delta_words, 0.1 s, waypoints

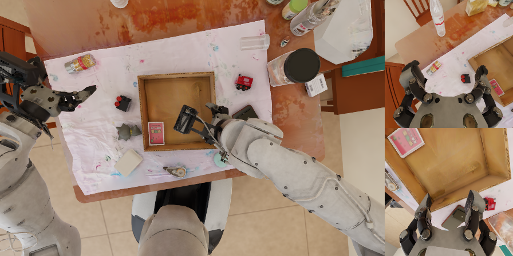R 44 602 -52, -34 93 15, 39 0 92, 83. L -301 492 72, 33 58 75, 90 3 -43, 120. Camera 706, 0 99 -13, 100 0 0

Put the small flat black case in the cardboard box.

R right 60 tipnear 1 cw 11 tipright 1 open 1
